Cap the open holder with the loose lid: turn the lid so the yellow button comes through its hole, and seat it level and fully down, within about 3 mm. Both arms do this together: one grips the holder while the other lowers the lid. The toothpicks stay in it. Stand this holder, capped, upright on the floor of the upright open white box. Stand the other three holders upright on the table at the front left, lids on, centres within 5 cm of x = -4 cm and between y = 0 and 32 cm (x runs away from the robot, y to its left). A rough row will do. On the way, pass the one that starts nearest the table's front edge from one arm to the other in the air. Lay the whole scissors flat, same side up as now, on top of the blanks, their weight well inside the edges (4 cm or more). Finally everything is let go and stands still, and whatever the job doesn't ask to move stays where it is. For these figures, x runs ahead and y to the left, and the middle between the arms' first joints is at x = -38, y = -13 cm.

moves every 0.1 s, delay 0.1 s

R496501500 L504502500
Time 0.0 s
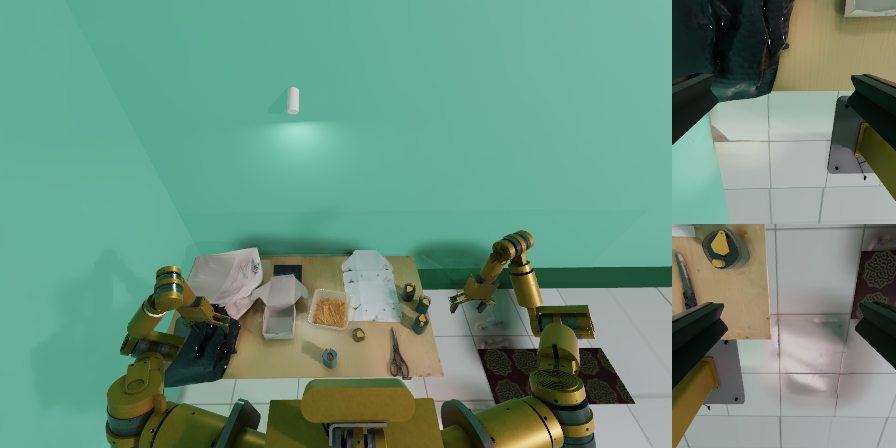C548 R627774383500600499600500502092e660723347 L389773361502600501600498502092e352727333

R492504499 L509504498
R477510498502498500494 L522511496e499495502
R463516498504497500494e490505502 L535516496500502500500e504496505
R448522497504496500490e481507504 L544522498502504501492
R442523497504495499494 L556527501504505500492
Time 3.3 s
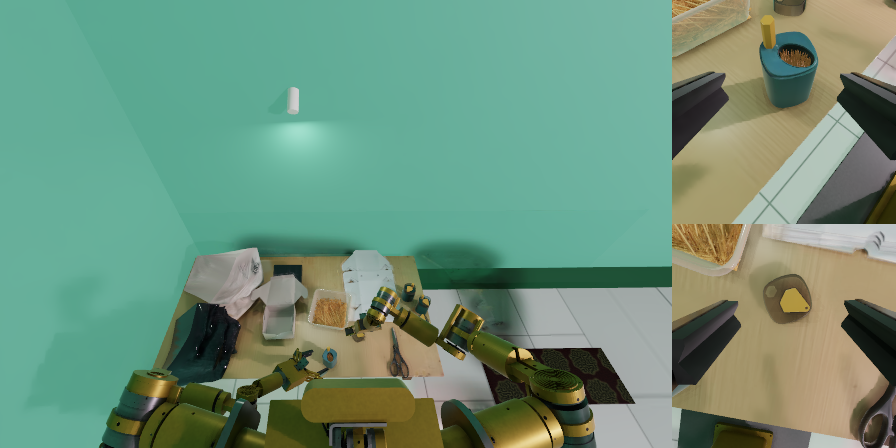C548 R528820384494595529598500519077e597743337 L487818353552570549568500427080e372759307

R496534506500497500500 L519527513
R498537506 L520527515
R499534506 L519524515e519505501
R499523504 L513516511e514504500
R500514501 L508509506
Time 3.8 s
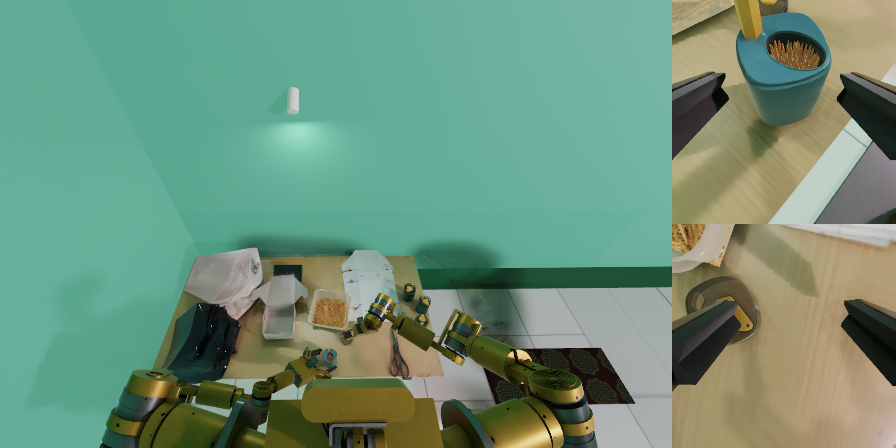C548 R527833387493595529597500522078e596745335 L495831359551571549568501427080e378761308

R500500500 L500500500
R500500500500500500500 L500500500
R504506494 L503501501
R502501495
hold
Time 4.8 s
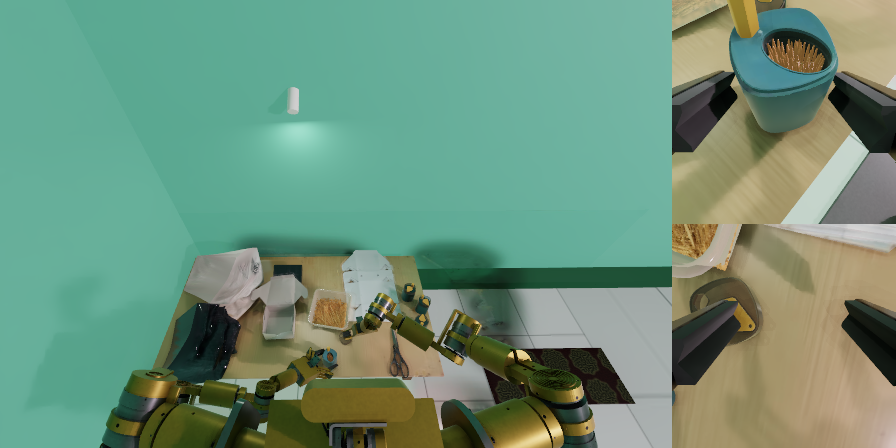C548 R526833388493595530597500523077e595744335 L496832360552570549568501427057e380761308

R487474489 L500501500500500500460
R474479488 L500500500500500500460
R465486486499499500500 L500500500500500500460
R472492489
R483494494
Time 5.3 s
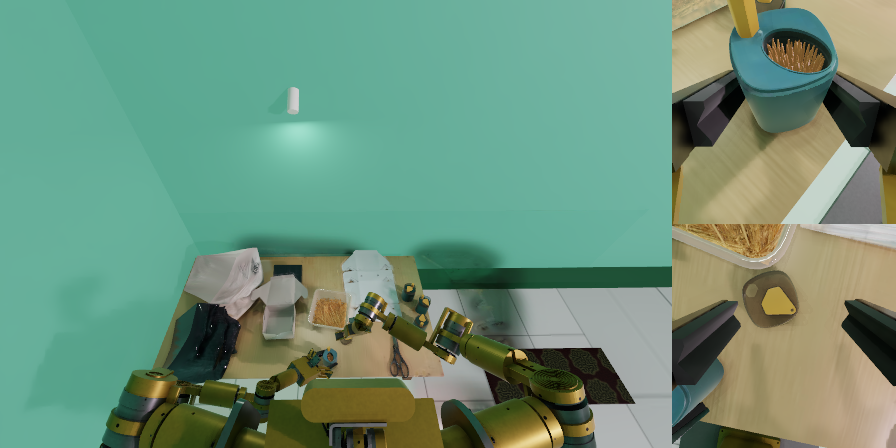C548 R515824381493596529597500523077e588741334 L496832360552570549568500427057e380761308

R493497498
R497499499
hold
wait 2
R500503501
R499507502
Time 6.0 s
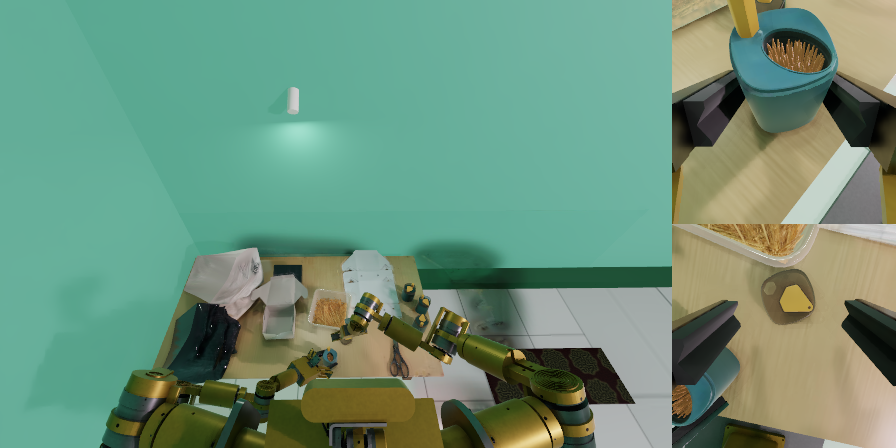C548 R514824381493595529597500523077e585740333 L496832360552570549568500427057e380761308

R498517505
R497524508
R498525506
R498524505
R499516502
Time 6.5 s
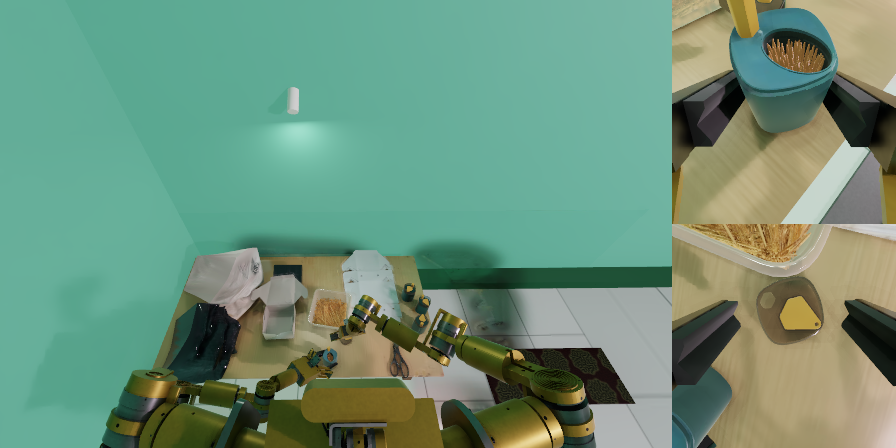C548 R512835385493595529597500523077e583740332 L496832360552570549568500427057e380761308

R500510501
R499505501500499500460
R500501500500499500460
R500500500500500500460
R501501500500500499460
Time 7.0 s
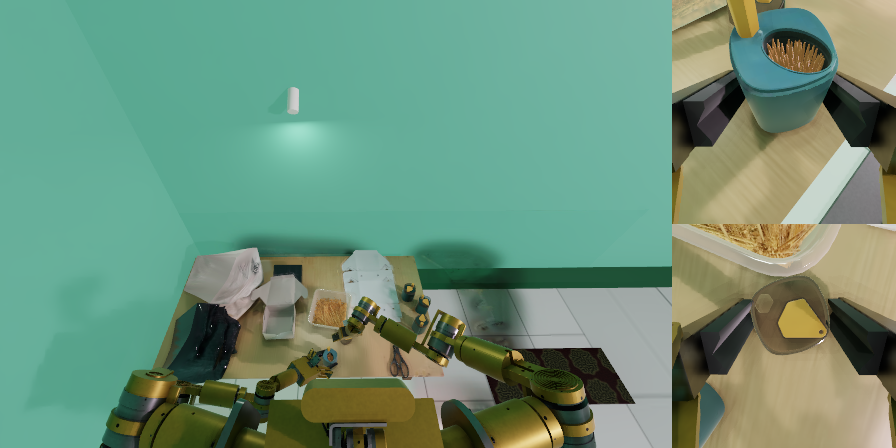C548 R512837386493595529597500524057e581739332 L496832360552570549568500427057e380761308

R500500500500500500460
R500500500500500500460
hold
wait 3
R500497498
R500494497
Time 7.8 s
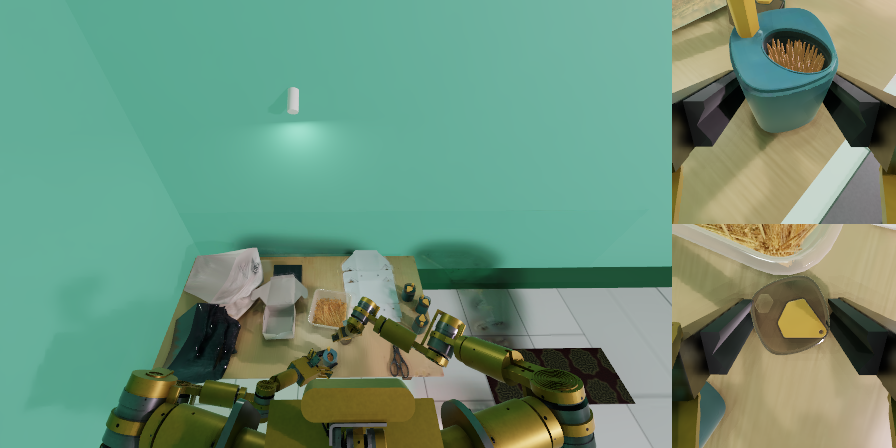C548 R512837385493595529597500524057e582739332 L496832360552570549568500427057e380761308

R502483493
R504473488
R504461482500504500490
R503454476501507500490
R499455471501513501490
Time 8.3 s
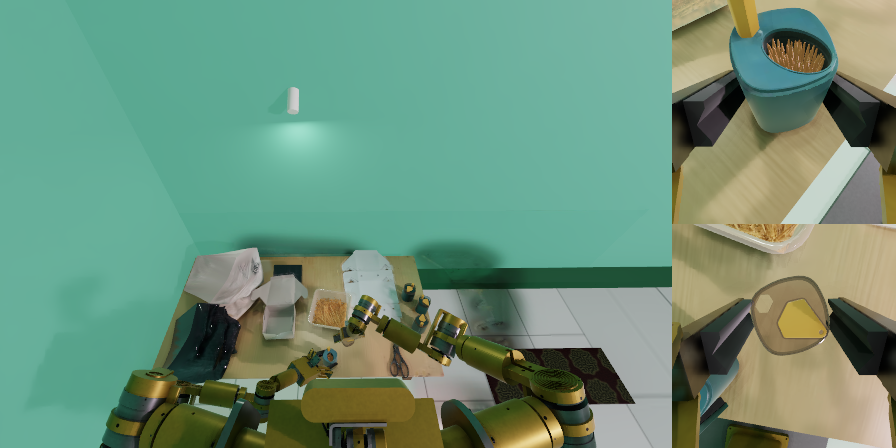C548 R515824378496596529598499519057e583740332 L496832360552570549568500427057e380761308

R497460468501520501490
R494465483500522501490 L500497500
R491467500500523501490e471471502 L500494500
R494474510500520500490e476469506 L505487504500496500490
R494481515501514500490 L509481507500492500490
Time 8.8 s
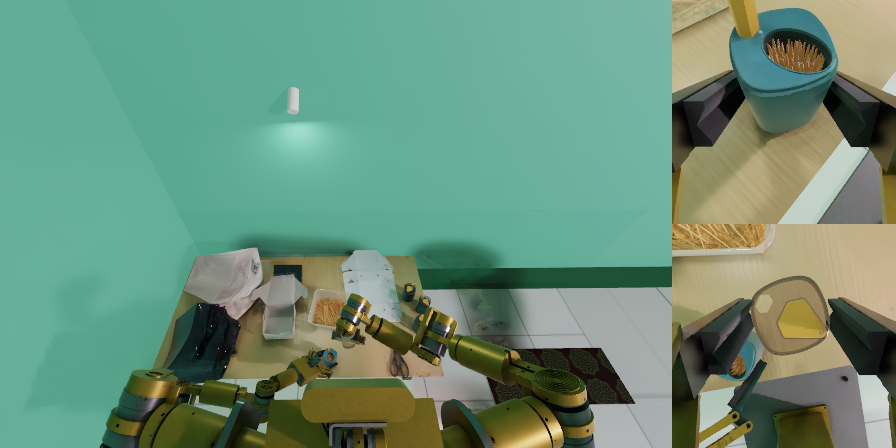C548 R515804371508595529597499477057e573732330 L496830361549571550570501429057e384762308

R496492508501507500490 L521483510500486499490
R498500502500502500490 L527488514500481499490
R500502501 L533491514500480499490
Re503496506 L534494514500479498490
Re503495507 L529495511500483499490
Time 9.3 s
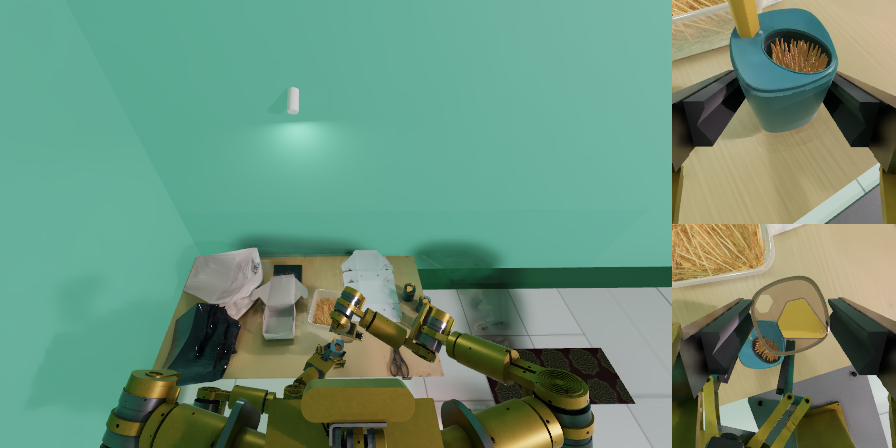C548 R513803372509596528595500470057e569727331 L506826369529571564591501458057e408764305

R501499503 L525496508500487499490
L516497506500492499490
L509499502500497500490e515492507
L504499501e506495508
L501497503
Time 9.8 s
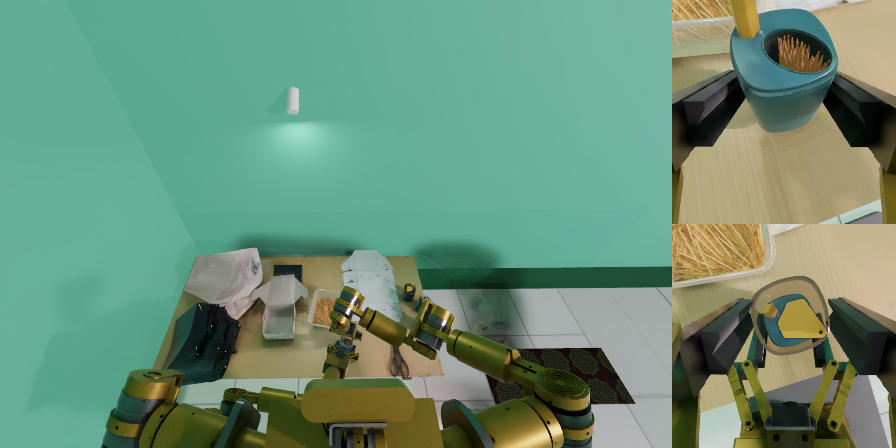C548 R514803373510595529595500470057e569726332 L513825371521571567596499471057e426761303

hold
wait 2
R500502500
R500504500
R500507499
R500510499
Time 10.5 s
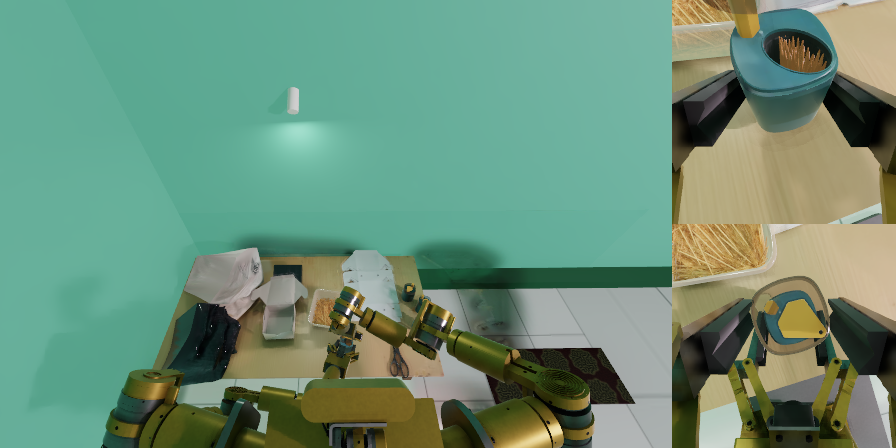C548 R513804373509595528595500470057e569726332 L513825372521571568596500471057e426761304

R500512499
R501512499
R501509499e504499504
R500506500e503497505
R501501503
